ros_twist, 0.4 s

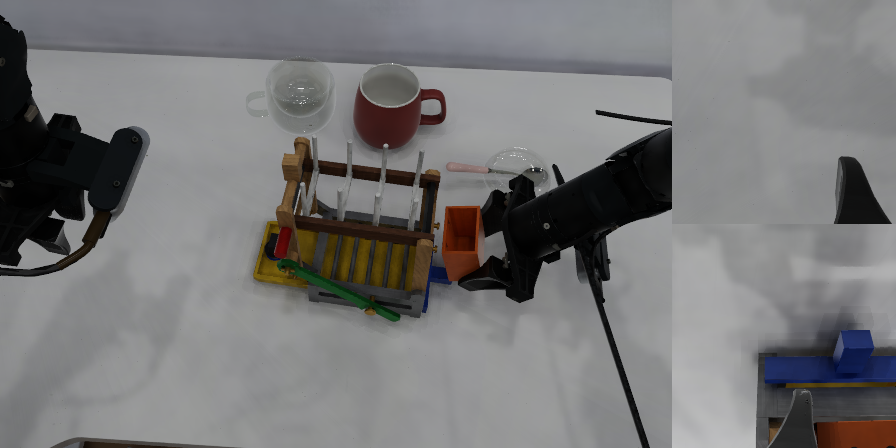R 370 -154 64, 6 56 -83, -99 12 0, 60. L 310 254 188, 0 5 -100, -100 9 0, 29. Camera 8 -16 694, 54 3 -84, 5 -100 0

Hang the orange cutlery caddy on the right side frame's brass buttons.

right_twist: {linear: {x: 0.000, y: 0.016, z: -0.001}, angular: {x: -0.05, y: 0.02, z: -0.02}}
right_gripper: {position: 0.019}
left_twist: {linear: {x: 0.000, y: 0.000, z: 0.000}, angular: {x: 0.00, y: 0.00, z: 0.00}}
left_gripper: {position: 0.030}
